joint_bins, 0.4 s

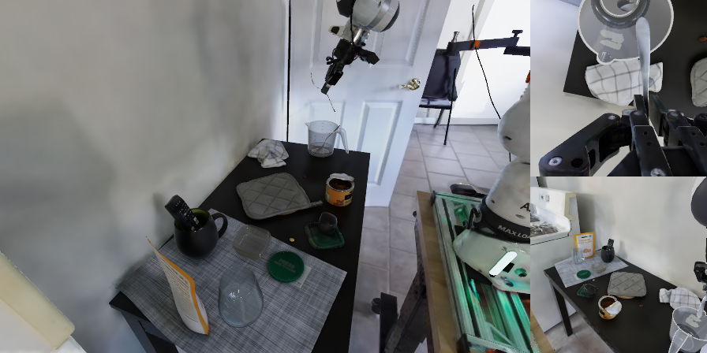R joints -49 14 1 -108 31 125 -86, 494 -419 269, 38 19 -90, -37 93 4, 7. Camera 309 569 530, 34 -76 -55, -92 -39 -3

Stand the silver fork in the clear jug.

129 127 127 127 128 129 129 1
